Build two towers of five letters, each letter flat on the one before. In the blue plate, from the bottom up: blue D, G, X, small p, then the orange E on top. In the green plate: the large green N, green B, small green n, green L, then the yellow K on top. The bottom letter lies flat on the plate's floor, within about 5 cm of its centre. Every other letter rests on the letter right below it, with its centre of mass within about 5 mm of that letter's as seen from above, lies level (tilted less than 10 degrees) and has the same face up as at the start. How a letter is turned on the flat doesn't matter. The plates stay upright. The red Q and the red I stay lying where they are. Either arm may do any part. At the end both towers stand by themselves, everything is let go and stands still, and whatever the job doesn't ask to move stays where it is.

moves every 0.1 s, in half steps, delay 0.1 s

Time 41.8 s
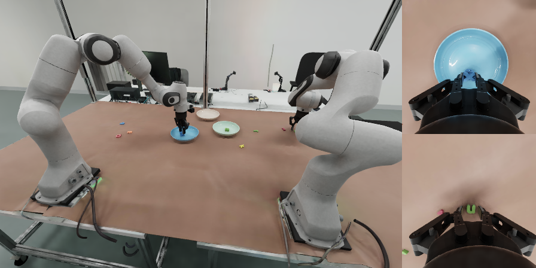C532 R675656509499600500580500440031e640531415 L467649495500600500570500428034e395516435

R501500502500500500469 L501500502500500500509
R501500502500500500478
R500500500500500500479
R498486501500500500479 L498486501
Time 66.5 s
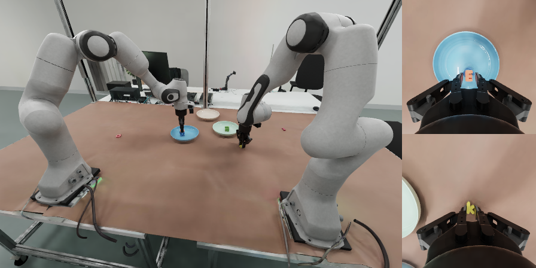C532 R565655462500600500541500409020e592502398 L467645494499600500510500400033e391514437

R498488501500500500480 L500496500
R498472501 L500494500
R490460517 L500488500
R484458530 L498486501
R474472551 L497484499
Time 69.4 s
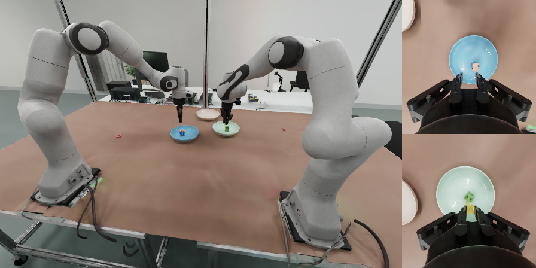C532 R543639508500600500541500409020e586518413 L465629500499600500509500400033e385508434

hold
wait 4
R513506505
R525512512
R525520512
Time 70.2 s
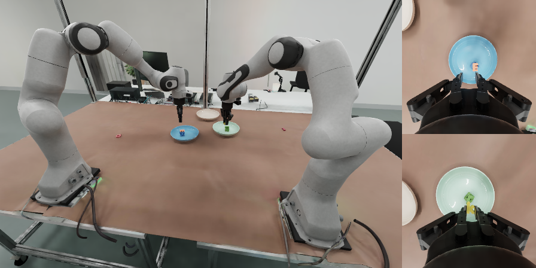C532 R546640509500600499541499409020e586519414 L465629500499600500509500400033e385508434

R514522510
R502520503
R502516503
R502512503
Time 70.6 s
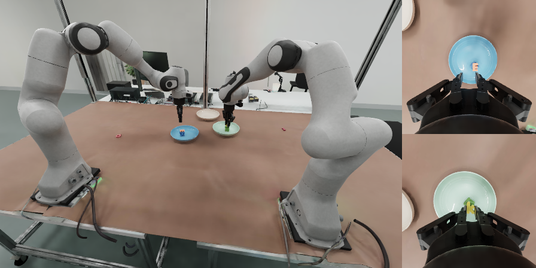C532 R548644510500600499541500409020e587521416 L465629500499600500509500400033e385508434

R501510502
R499506503502500499515
R501502502502500499515
R501500502502500499515
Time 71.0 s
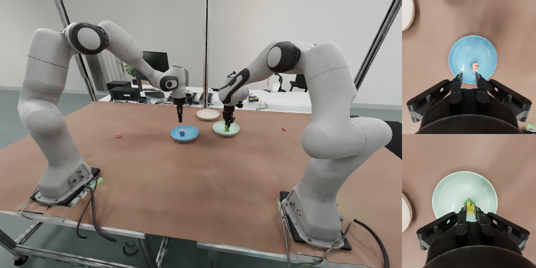C532 R548645510500600500541500409027e586522416 L465629500499600500509500400033e385508434

R500502500500500500508
hold
hold
R495474503
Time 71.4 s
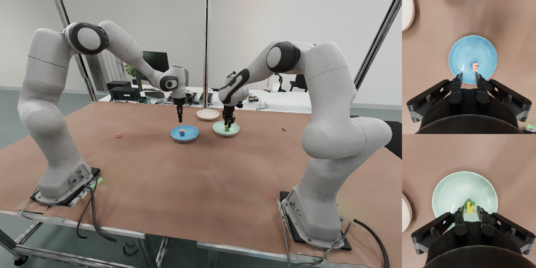C532 R548645510500600499541500409035e586521416 L465629500499600500509500400033e385508434

R492448506
R478416515
R467404522
R475444517
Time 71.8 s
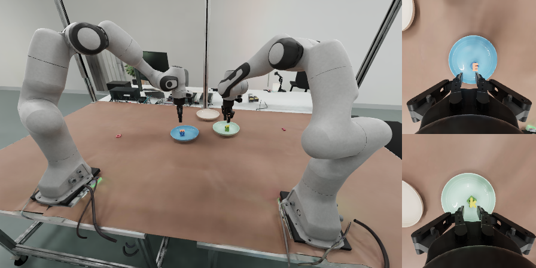C532 R543631514500600500542500409035e586519414 L465629500499600500509500400033e385508434

R493486504
R508514497
R503506501
R498496501
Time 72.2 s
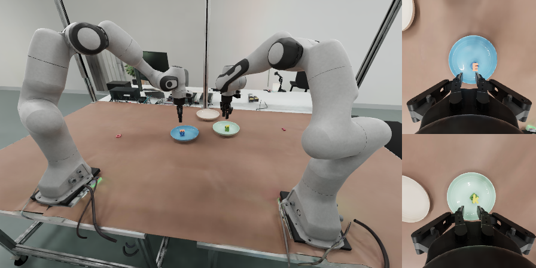C532 R543629514500600499541500409035e586519414 L465629500499600500509500400033e385508434

hold
hold
hold
hold
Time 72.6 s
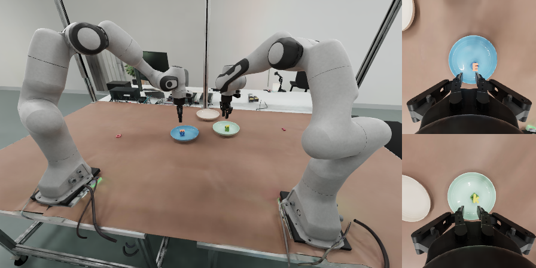C532 R543629514500600500541500409035e586519414 L465629500499600500509500400033e385508434

hold
hold
hold
hold
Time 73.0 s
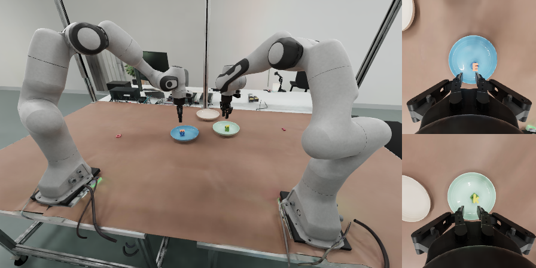C532 R543629514500600500541500409035e586519414 L465629500499600500509500400033e385508434

hold
hold
hold
hold
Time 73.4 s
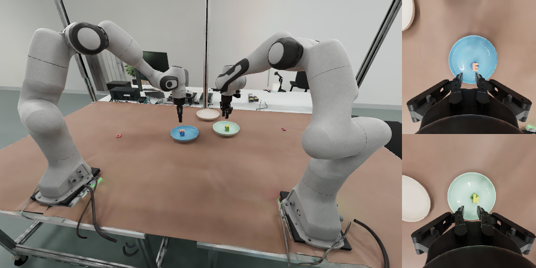C532 R543629514500600500541500409035e586519414 L465629500499600500509500400033e385508434

hold
hold
hold
hold
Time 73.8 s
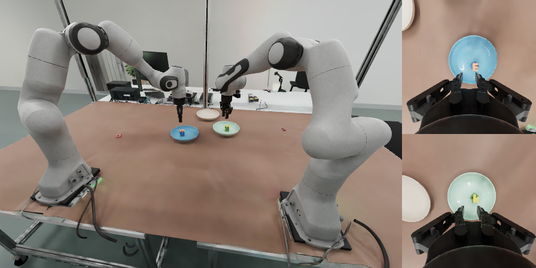C532 R543629514500600500541500409035e586519414 L465629500499600500509500400033e385508434

done
